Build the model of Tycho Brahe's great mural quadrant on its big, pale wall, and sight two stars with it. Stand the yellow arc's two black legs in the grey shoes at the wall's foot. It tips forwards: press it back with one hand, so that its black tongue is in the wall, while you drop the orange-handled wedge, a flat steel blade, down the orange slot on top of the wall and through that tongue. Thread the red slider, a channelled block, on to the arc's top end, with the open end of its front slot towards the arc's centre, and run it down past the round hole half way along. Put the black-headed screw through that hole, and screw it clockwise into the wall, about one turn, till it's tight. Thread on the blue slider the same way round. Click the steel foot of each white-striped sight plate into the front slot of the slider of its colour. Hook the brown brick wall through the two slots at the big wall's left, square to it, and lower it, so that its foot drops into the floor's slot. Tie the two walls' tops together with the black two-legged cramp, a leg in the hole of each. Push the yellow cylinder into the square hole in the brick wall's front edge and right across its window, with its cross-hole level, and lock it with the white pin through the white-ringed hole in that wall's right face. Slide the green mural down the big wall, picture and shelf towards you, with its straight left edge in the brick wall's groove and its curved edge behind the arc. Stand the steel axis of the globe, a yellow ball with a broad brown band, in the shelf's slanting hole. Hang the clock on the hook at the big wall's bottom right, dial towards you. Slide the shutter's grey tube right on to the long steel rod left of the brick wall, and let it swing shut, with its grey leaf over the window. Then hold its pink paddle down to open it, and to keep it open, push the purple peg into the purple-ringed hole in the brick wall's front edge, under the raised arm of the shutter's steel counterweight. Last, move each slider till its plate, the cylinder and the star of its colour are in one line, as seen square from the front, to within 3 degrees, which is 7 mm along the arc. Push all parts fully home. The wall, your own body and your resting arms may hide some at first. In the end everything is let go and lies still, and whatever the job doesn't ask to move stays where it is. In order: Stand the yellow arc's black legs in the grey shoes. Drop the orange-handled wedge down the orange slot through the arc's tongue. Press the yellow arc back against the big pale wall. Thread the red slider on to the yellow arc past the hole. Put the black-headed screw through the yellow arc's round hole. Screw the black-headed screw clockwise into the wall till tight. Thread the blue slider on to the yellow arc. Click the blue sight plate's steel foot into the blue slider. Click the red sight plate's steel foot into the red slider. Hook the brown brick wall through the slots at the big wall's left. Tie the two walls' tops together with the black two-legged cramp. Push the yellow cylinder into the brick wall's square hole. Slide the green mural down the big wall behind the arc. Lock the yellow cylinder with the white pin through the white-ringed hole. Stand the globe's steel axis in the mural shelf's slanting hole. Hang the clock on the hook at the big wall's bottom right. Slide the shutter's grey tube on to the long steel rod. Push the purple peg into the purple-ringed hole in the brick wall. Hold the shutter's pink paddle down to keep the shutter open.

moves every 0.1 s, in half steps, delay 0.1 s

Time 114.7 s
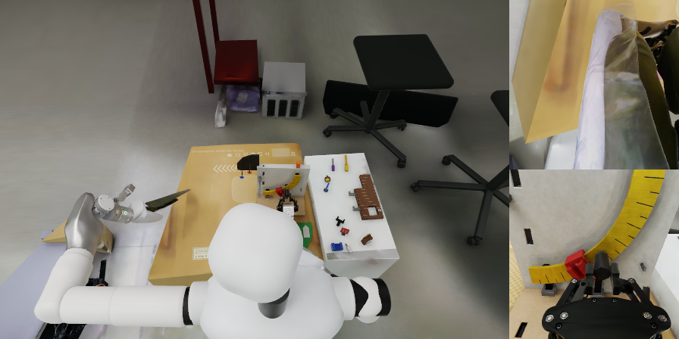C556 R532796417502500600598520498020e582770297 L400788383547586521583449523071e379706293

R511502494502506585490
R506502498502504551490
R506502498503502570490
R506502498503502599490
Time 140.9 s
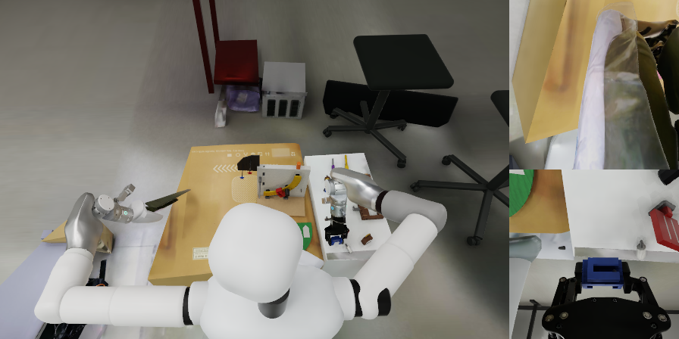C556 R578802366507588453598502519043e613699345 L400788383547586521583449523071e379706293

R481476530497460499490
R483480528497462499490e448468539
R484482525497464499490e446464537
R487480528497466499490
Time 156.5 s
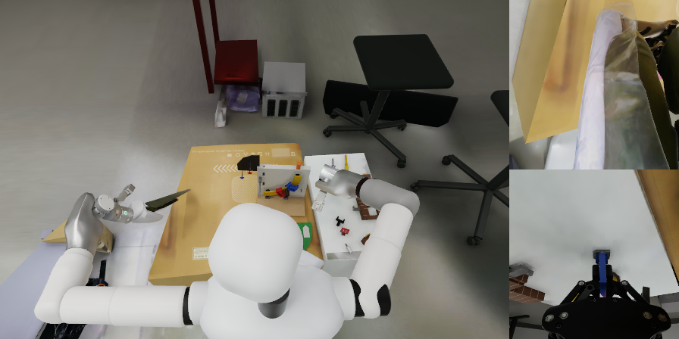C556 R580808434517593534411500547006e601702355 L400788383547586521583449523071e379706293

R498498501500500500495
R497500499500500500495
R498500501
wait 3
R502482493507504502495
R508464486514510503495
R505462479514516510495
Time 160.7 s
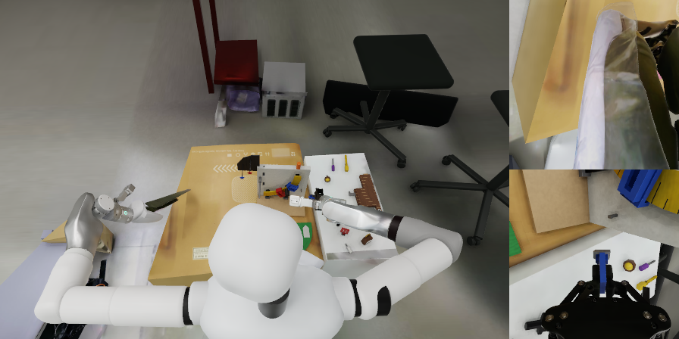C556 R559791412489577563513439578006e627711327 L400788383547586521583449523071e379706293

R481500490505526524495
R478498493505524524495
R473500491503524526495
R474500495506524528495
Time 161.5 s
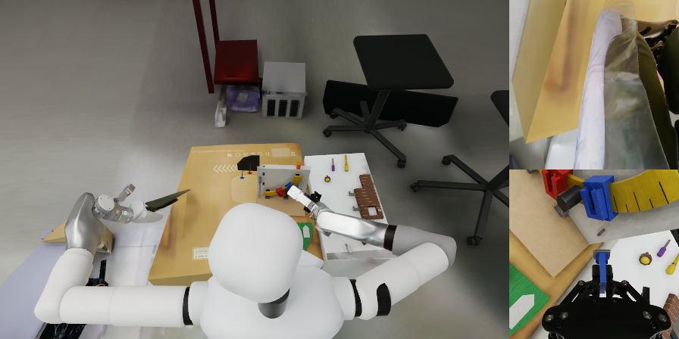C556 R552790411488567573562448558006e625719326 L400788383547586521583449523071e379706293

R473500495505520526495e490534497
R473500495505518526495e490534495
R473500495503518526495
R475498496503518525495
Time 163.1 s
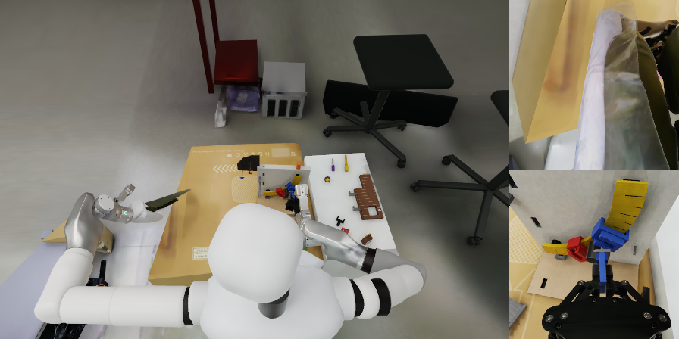C556 R535787410486546588599509512006e613747315 L400788383547586521583449523071e379706293

R474498499503514531495
R474498499504514533495e455556448
R472498500504516535495e447558443
R477502502504516533495
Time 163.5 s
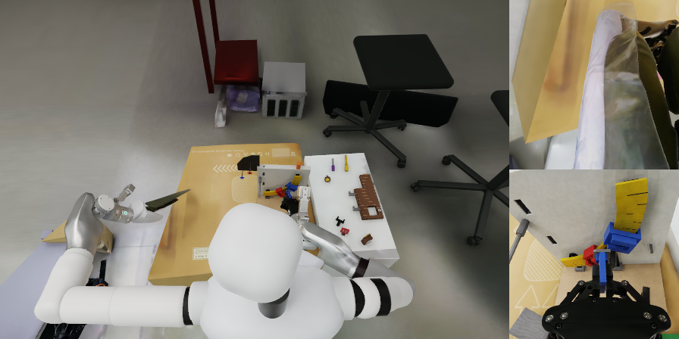C556 R531786411485539591595531502006e606757308 L400788383547586521583449523071e379706293

R479500506504514528495
R489500511503510518495
R492500514500506513495
R502498516501504508495
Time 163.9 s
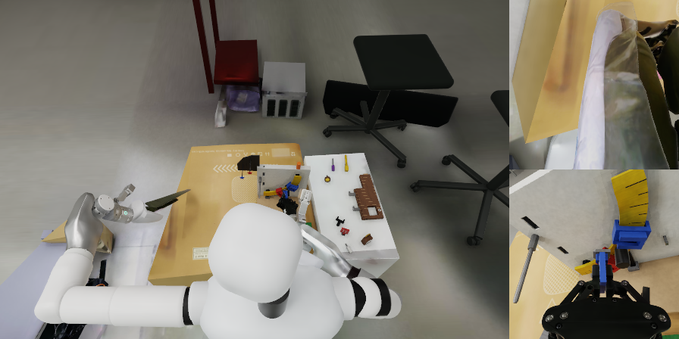C556 R528786413486535593589545496006e599763302 L400788383547586521583449523071e379706293

R503500514
R504500511
R502498512
R502496516
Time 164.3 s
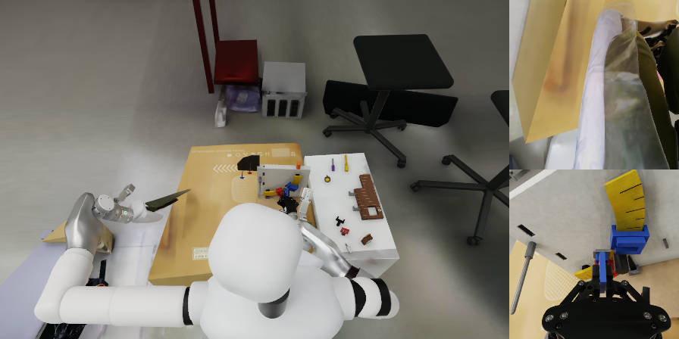C556 R529786415486535593589546495006e598763303 L400788383547586521583449523071e379706293

R501496515
R501496508
R500496504
R500496504
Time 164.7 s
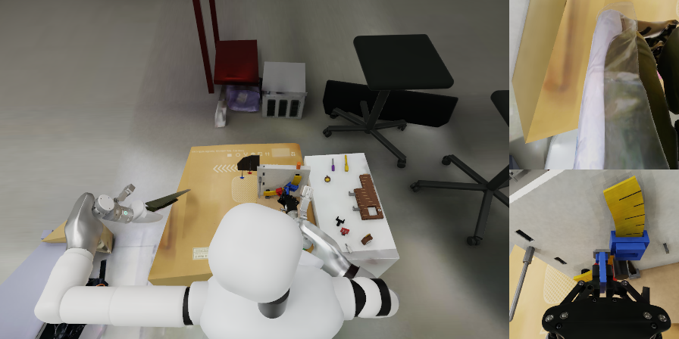C556 R529786416486535593589546495006e598763304 L400788383547586521583449523071e379706293

R499496503
R499496503
R499496503
R499496503
R499496503
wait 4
R501502502
R503506503
R508506504
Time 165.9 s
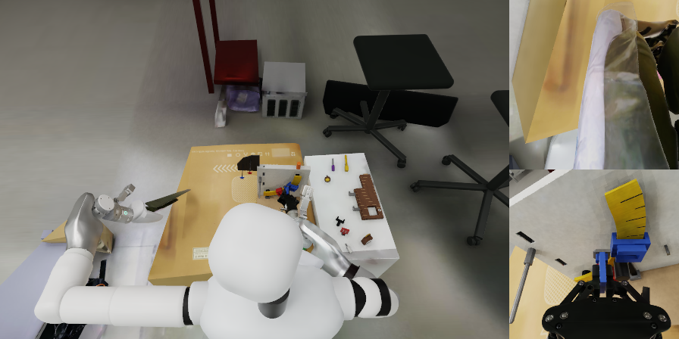C556 R529786417486535593589546496006e598763304 L400788383547586521583449523071e379706293

R511506502
R509506501
R508508499
R508508499
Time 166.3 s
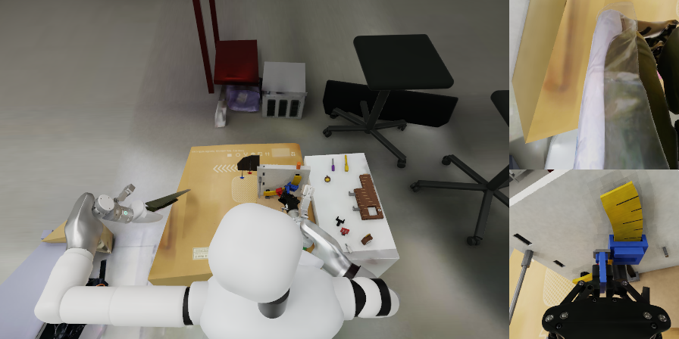C556 R530786417486535593588547496006e598763304 L400788383547586521583449523071e379706293

R510508498
R510508498
R510508498
R508508499
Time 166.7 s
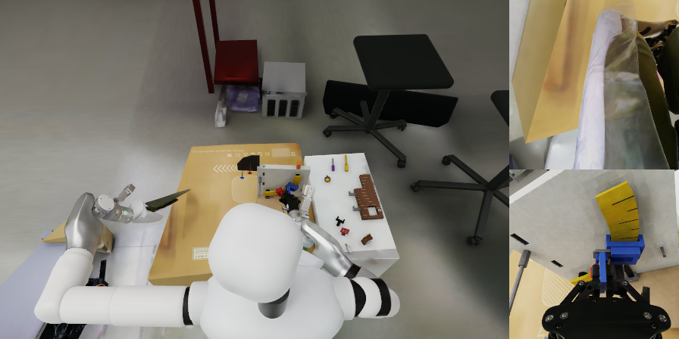C556 R531787417486534593588547496006e599763303 L400788383547586521583449523071e379706293

R508506499
R507506497
R507506497
R506506500
R506506500
R506506500
R506506500
R506506500
R506504500
R506504498
R506504498
R506504498
R506504500
R506504500
R504504500
R504504500
R504504500
R504504500
R502504499
R500502500499500498495
R497502499
R496500500502498499495
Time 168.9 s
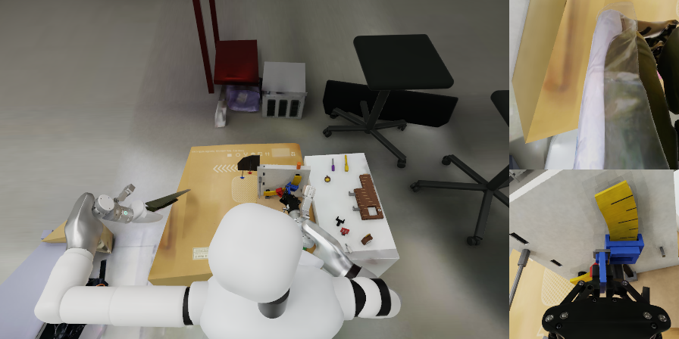C556 R531787417486534593588546496006e599762303 L400788383547586521583449523071e379706293

R497500499
R500502500
R502504499
R504504499
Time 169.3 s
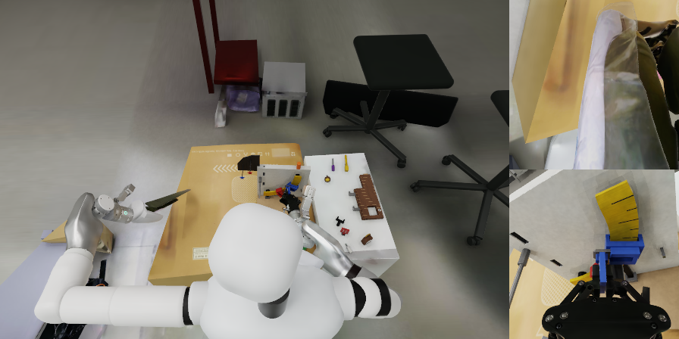C556 R531787417485533593588547498006e600762303 L400788383547586521583449523071e379706293

R506506500
R510506498
R508506499
R508506499
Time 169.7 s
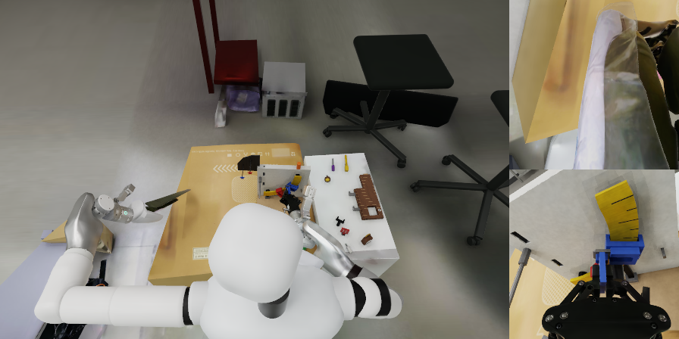C556 R531787417484533593588547499006e600762302 L400788383547586521583449523071e379706293

R508506499
R508506499
R508506499
R506506500
R506506500
R506506500
R506506500
R506506500
R506506500
R506506500
R506506500
R504504500
R502504499
R499502498
R496500500
R497502499
R500502500
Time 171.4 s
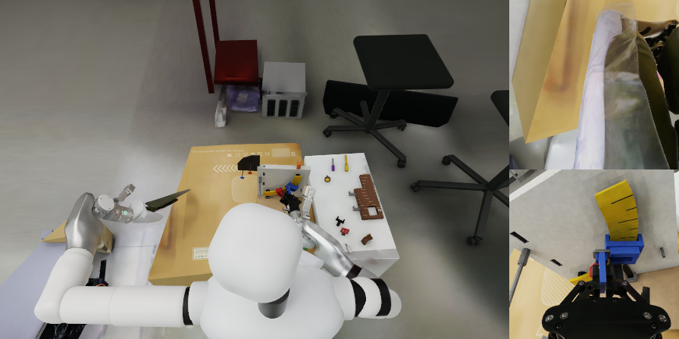C556 R531787417485533593588547498006e600762302 L400788383547586521583449523071e379706293

R502504499
R506506500
R508506499
R510508498
R510508498
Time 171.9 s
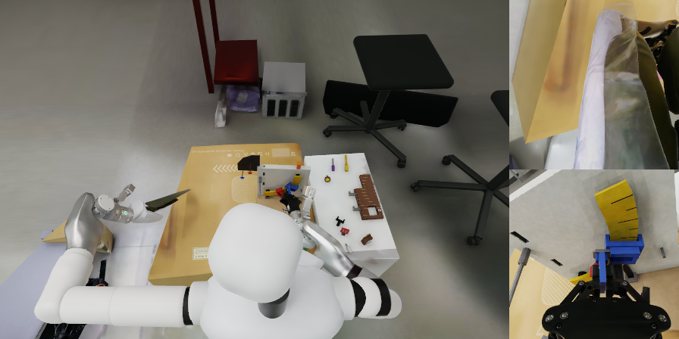C556 R531787417484533593588547499006e600762302 L400788383547586521583449523071e379706293

R508508499
R508508499
R508508499
R508508499
R508508499
R508508499
R508508499
R508508499
R508508499
R508508499
R508508499
R508508499
R506506500
R502504499
R499502498499502498495
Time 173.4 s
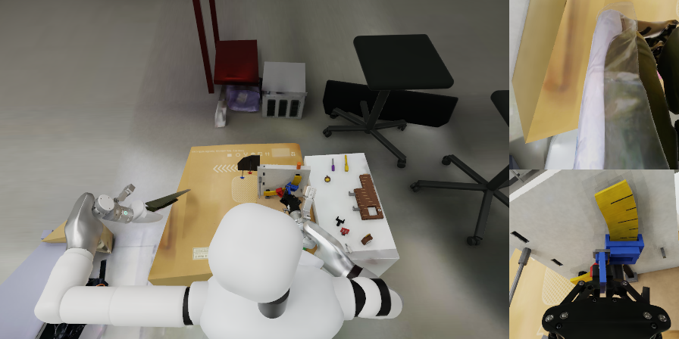C556 R531787417484533593588547499006e600762302 L400788383547586521583449523071e379706293

R497500499
hold
R500502500
R503504501
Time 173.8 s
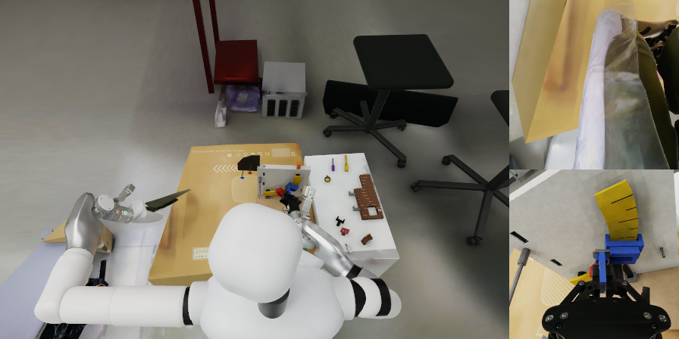C556 R531787417485533593588547498005e600762302 L400788383547586521583449523071e379706293

R506506500
R508506499
R504502499
R496496500
R494496500
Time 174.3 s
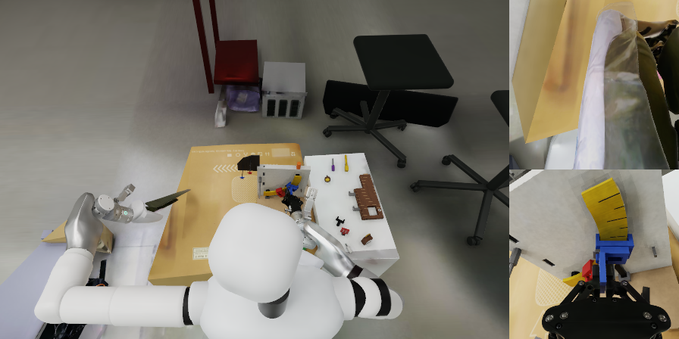C556 R534789417486534593589546497006e601762302 L400788383547586521583449523071e379706293

R493496498
R493494498
R491494499
R491494499
R491494499
R491494499
R491494499
R491494499
R493496498
R496496500
R496496500
R496496500
R496496500
R496496500
R496498500
hold
R504502499
R508506499
R511506500
R515508499500504500495
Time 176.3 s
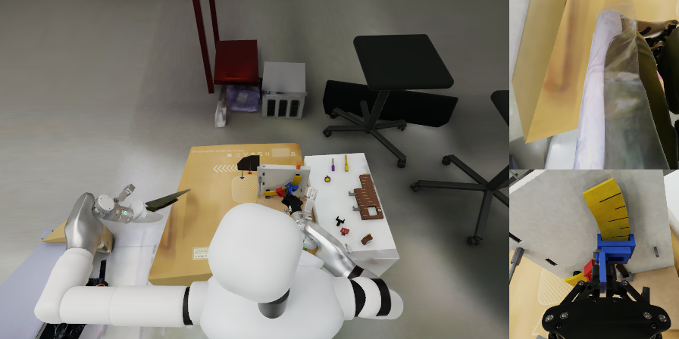C556 R533789417484533593588547498006e601762301 L400788383547586521583449523071e379706293

R517510500
R517510500
R519512499
R517510500
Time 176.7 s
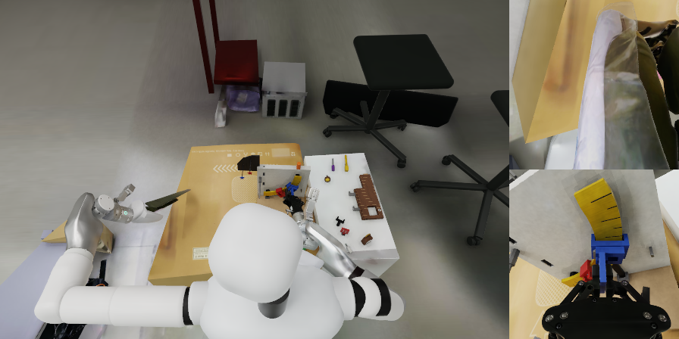C556 R535789417485533593588547498006e601762300 L400788383547586521583449523071e379706293

R515510501
R513508500
R506504500
R506504500
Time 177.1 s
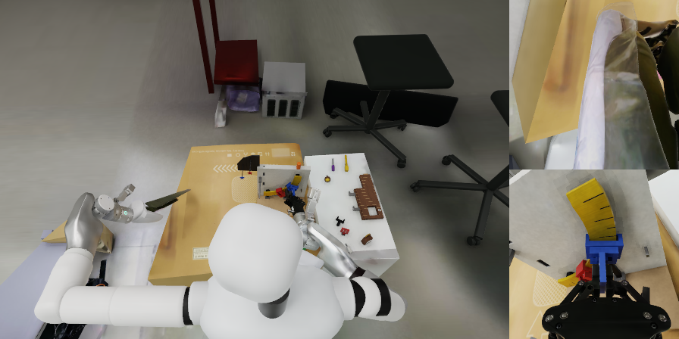C556 R536790417486533593588547497006e602761300 L400788383547586521583449523071e379706293

R506504500
R504504500
R504504500
R504504500
R504504500
R504502500
R504502499
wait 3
R502502499498500501515
R502502499498500501515
R503502501500500500512
hold
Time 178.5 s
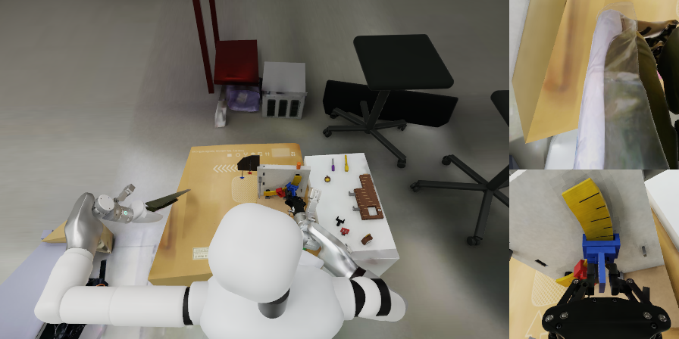C556 R537790417486533593588547497019e602761300 L400788383547586521583449523071e379706293

hold
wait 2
R501496480
R502492461
R508490452499498498500
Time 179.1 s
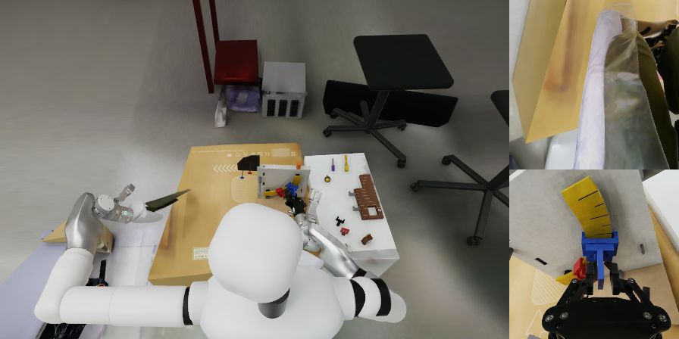C556 R537790413486533593588547496019e604760297 L400788383547586521583449523071e379706293

R514490452499496496500
R534494460497492493500
R548500467494488489500
R565502474491484486500
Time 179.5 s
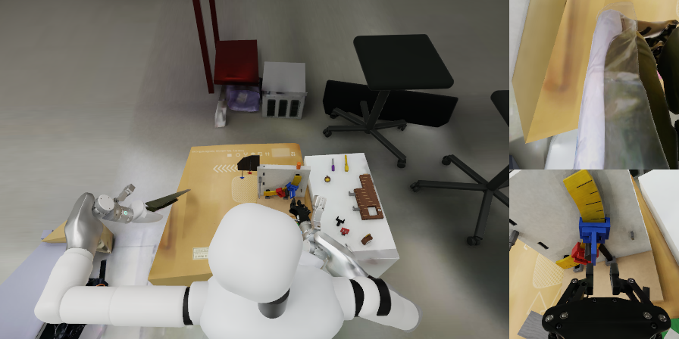C556 R543789405482536591590543500019e613753292 L400788383547586521583449523071e379706293

R569502474490482485500
R549502484495490487500
R534502487496494491500
R526502488493492494500
